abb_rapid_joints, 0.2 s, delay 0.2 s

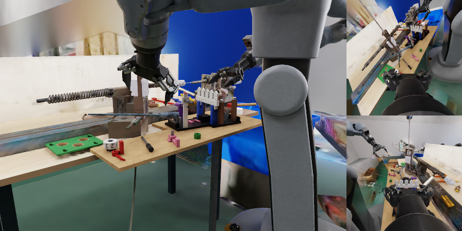R joints -109 58 37 131 8 -11 -39, 255 -96 162, 50 71 -50, 82 -58 0, 103. L joints 113 -39 -76 -113 -8 -11 68, 288 361 186, 38 -54 -75, -92 -16 -35, 103. Camera -71 926 307, 44 -86 -25, -89 -45 0
T_ROB_R: MoveAbsJ [-109.3,57.9,37.3,130.5,7.8,-10.7,-38.9], vmax, fine, tool0;
T_ROB_R: g_MoveTo 103.2;
T_ROB_L: MoveAbsJ [113.2,-38.8,-76.2,-113.1,-8.3,-11.2,67.8], vmax, fine, tool0;
T_ROB_L: g_MoveTo 103.2;

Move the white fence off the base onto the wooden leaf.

T_ROB_R: MoveAbsJ [-109.3,57.8,37.1,130.6,7.6,-10.8,-39.0], vmax, fine, tool0;
T_ROB_L: MoveAbsJ [114.3,-27.7,-72.3,-118.4,-1.0,-8.8,66.6], vmax, fine, tool0;
